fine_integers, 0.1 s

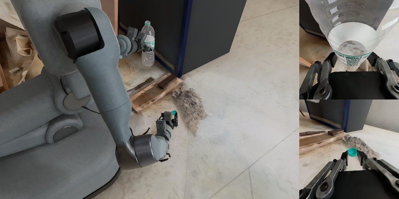R 409 -133 67, 79 53 -29, 60 -77 23, 28. L 465 209 299, 77 35 -53, 42 -91 1, 77. Camera -120 -661 993, 38 56 -74, 83 -56 0
40875,-13311,6716,-21639,-9591,-17319,2803,46541,20943,29874,-25187,-5587,-14031,7664

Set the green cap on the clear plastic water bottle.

41477,-13801,8948,-20573,-11641,-18264,0,46528,20964,29885,-25182,-5587,-14058,3514
